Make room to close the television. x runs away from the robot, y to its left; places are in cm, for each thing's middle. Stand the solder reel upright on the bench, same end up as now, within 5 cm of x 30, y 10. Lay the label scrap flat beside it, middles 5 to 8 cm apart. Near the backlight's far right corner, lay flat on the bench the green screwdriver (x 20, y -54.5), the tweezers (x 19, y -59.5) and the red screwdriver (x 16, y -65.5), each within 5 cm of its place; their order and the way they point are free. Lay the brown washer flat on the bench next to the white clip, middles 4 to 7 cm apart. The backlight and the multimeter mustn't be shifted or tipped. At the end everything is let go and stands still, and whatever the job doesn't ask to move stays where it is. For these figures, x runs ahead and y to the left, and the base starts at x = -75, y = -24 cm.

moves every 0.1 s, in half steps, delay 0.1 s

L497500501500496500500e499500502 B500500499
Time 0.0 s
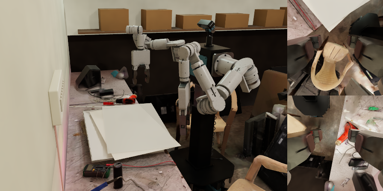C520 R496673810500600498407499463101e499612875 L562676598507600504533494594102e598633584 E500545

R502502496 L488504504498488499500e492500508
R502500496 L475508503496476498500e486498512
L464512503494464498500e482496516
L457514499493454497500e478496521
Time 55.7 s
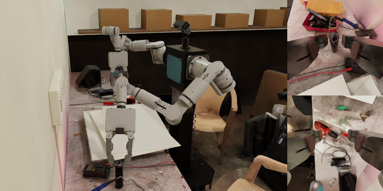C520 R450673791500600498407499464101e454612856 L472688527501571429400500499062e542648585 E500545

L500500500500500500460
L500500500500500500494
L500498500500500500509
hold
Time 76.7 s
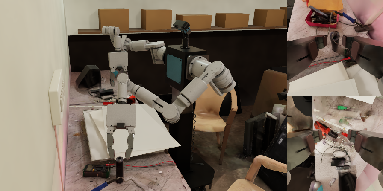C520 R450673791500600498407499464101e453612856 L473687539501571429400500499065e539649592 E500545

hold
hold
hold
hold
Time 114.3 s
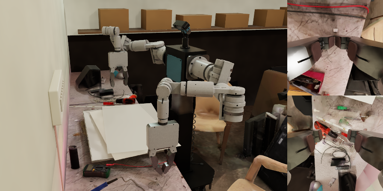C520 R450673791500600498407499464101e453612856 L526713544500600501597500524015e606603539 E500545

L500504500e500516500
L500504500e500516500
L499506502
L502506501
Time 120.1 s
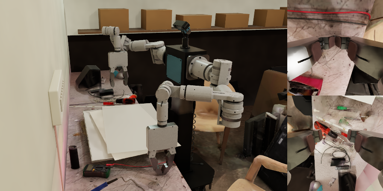C520 R449672790500600498407499463101e453612856 L525718549501600501597499525015e604611539 E500545

L481498494
L481500494
L476500490
L483500493
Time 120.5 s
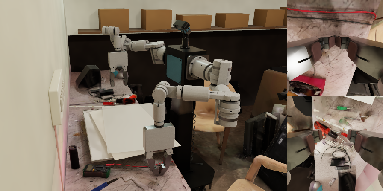C520 R449672790500600498407499463101e453612856 L522718548501600501597499525015e601610539 E500545

L481500494
L475500492
L483498495
L483498495
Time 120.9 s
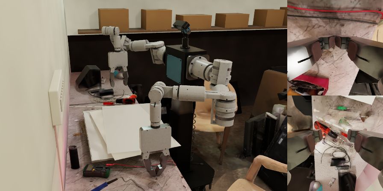C520 R449672790500600498407499463101e453612856 L517718546501600501597499525015e596610540 E500545

L476500490
L482500492
L483500495
L481500494
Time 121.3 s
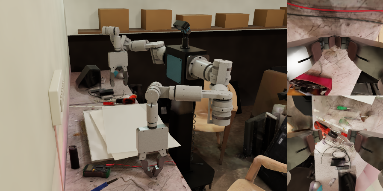C520 R449672790500600498407499463101e453612856 L513718545501600501597499525015e593609541 E500545

L481498494
L483500493
L483500493
L484500496
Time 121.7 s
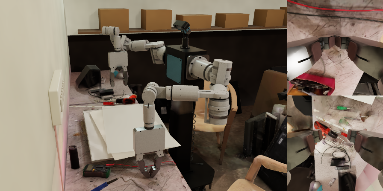C520 R449672790500600498407499463101e453612856 L509718543501600501597499525015e589609542 E500545

L486500496
L487498495
L489498495
L490500498
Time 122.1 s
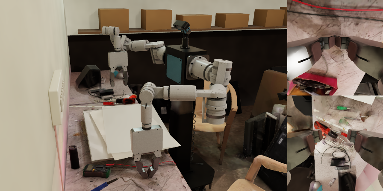C520 R449672790500600498407499463101e453612856 L506718542501600501597499525015e586608543 E500545

L490500498
L491500496
L493500497
L493500497
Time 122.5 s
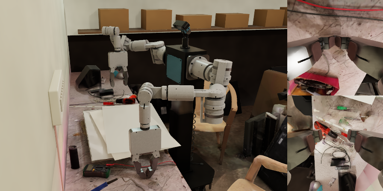C520 R449672790500600498407499463101e453612856 L504718542501600501597499525015e584608543 E500545

L496500498
L496500498
L494500500
L494500500
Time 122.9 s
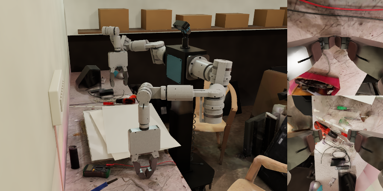C520 R449672790500600498407499463101e453612856 L503718541501600501597499525015e583608544 E500545

L496498498
L496498498
L494500498
L494500498
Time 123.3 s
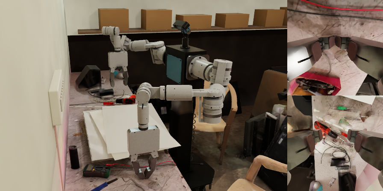C520 R449672790500600498407499463101e453612856 L502718541501600501597499525015e582608544 E500545

L496500498
L496500498
L494500498
L494500498
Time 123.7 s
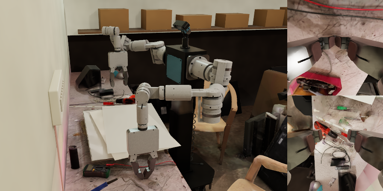C520 R449672790500600498407499463101e453612856 L502718540501600500597499525015e581608544 E500545

L496500498
hold
hold
hold
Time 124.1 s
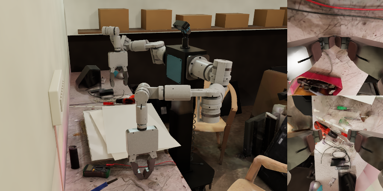C520 R449672790500600498407499463101e453612856 L501718540501600500597499525015e581608545 E500545

hold
R501502498500502500500e500500500
R500504489499508497500e499498497
R499504480499516497500e497496492
R500508474499524497500e496494490
R499510467500530496500e495492487
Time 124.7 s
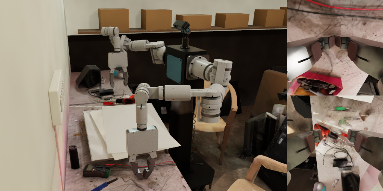C520 R450674788501600498404501472101e453611855 L501718540501600500597499525015e581608545 E500545

R496514462500538494500e494490484
R494516456500542494500e494488482
R492520456500546494500e494488482
R491522455502552494500e494486482
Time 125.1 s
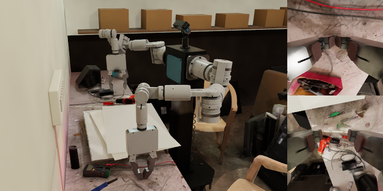C520 R449677779505600496400505502101e451609851 L501718540501600500597499525015e581608545 E500545

R488524456502554494500e493482480
R485526459503554497500e495482481
R479528463505558498500e494480478
R475528466505556498500e494480478
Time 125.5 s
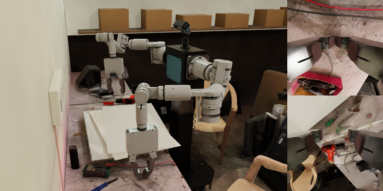C520 R445682770506600496410507543101e450605847 L501718540501600500597499525015e581608545 E500545

R473530471506554500500e496478479
R469530476506554500500e496478479
R467528480506552502500e497478481
R466526484505548504500e498480484
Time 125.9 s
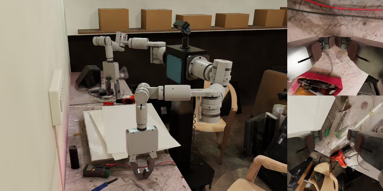C520 R439688764505600498436505577101e449601843 L501718540501600500597499525015e581608545 E500545

R468522489505542504500e497482486
R470518494505536504500e498484488
R476514496503528503500e499486491
R482512497501520503500e500490496
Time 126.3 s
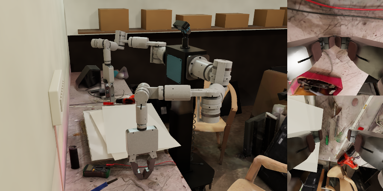C520 R432693761501600500462501592101e449598840 L501718540501600500597499525015e581608545 E500545

R487506499501512503500e499494497
R496502500e501498498
hold
hold
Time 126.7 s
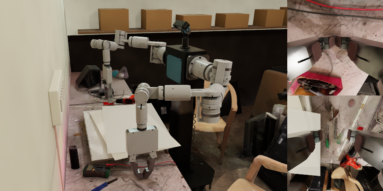C520 R430694761500600500469500595101e449596839 L501718540501600500597499525015e581608545 E500545

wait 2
R500500500500500500460
R500500500500500500460
R500500500500500500463
R500500500500500500470
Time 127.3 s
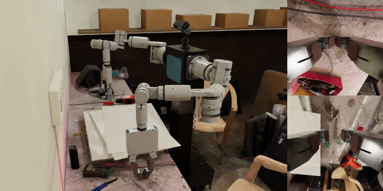C520 R430694761500600500469500595036e449596839 L501718540501600500597499525015e581608545 E500545

hold
hold
hold
hold
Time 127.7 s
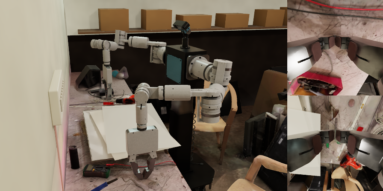C520 R430694761500600500469500595019e449596839 L501718540501600500597499525015e581608545 E500545

hold
hold
hold
hold
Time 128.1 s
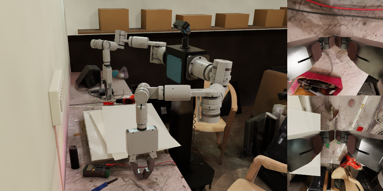C520 R430694761500600500469500595019e449596839 L501718540501600500597499525015e581608545 E500545

hold
hold
hold
hold
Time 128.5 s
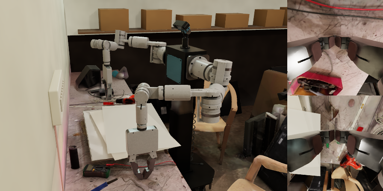C520 R430694761500600500469500595019e449596839 L501718540501600500597499525015e581608545 E500545

hold
hold
hold
hold
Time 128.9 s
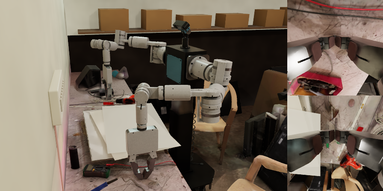C520 R430694761500600500469500595020e449596839 L501718540501600500597499525015e581608545 E500545

hold
hold
hold
hold
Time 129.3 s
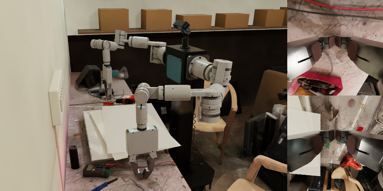C520 R430694761500600500469500595020e449596839 L501718540501600500597499525015e581608545 E500545

hold
hold
hold
hold
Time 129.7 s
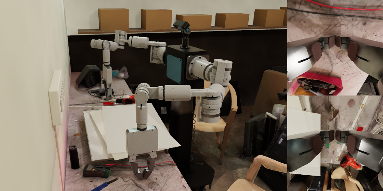C520 R430694761500600500469500595021e449596839 L501718540501600500597499525015e581608545 E500545

hold
hold
hold
hold
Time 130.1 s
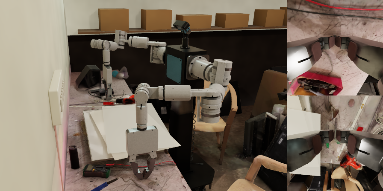C520 R430694761500600500469500595022e449596839 L501718540501600500597499525015e581608545 E500545

hold
hold
hold
hold
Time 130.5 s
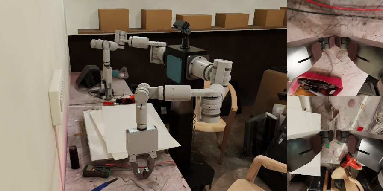C520 R430694761500600500469500595021e449596839 L501718540501600500597499525015e581608545 E500545

hold
hold
hold
hold
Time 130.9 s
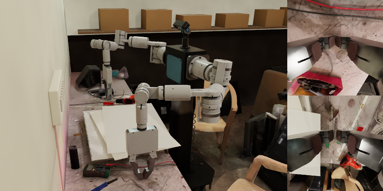C520 R430694761500600500469500595021e449596839 L501718540501600500597499525015e581608545 E500545

hold
hold
hold
hold
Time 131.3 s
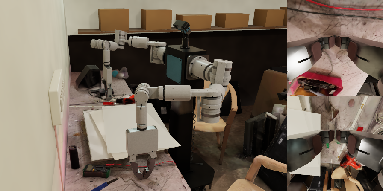C520 R430694761500600500469500595019e449596839 L501718540501600500597499525015e581608545 E500545

hold
hold
hold
hold
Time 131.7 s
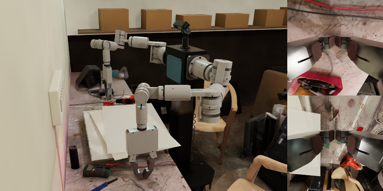C520 R430694761500600500469500595019e449596839 L501718540501600500597499525015e581608545 E500545

hold
hold
R500512500
R498524499
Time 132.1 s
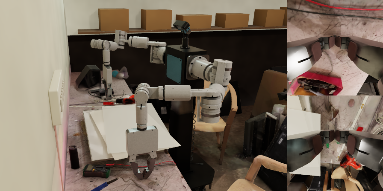C520 R430695761500600500469500595019e449597839 L501718540501600500597499525015e581608545 E500545

R497528501500502500500
R499516502
R499518502
R496524498
